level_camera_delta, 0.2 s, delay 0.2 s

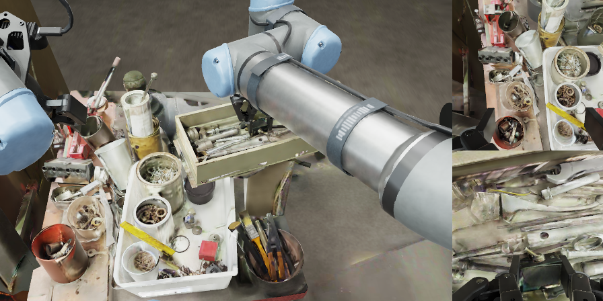R 82 606 663, 0 100 0, -98 0 -21, 41. L -286 438 476, 0 88 48, 100 0 0, 87. Camera 854, 1 72 69, 100 -1 0

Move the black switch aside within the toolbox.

R501487499500500499460
